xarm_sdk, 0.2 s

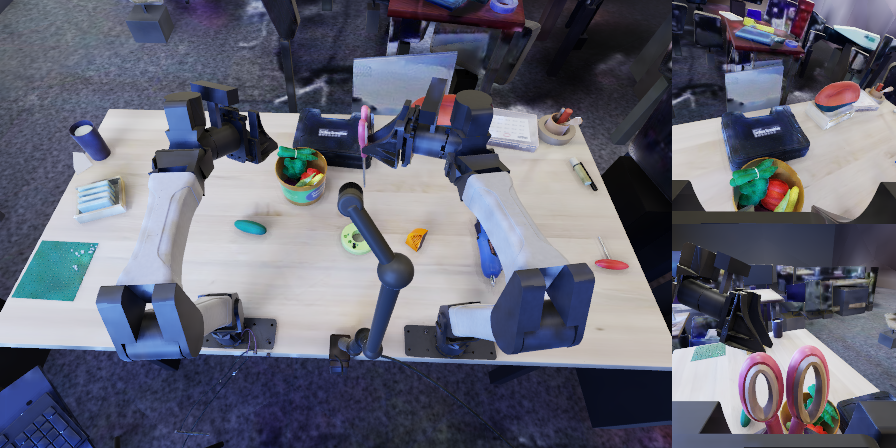R 304 -46 296, 31 95 -9, 95 -31 -3, 29. L 330 177 262, 78 -52 -35, -47 -86 22, 50. Camera -222 2 842, 53 2 -85, 4 -100 0
right.set_servo_cartesian([303.5, -45.6, 296.1, -164.1, -84.5, 55.8])
right.set_gripper_position(329)
left.set_servo_cartesian([330.5, 176.8, 262.2, 148.5, -65.7, 0.4])
left.set_gripper_position(578)

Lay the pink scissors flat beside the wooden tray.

right.set_servo_cartesian([288.8, -17.3, 305.3, -141.2, -88.6, 43.2])
right.set_gripper_position(0)
left.set_servo_cartesian([318.4, 138.5, 270.2, 135.3, -74.2, -2.7])
left.set_gripper_position(591)
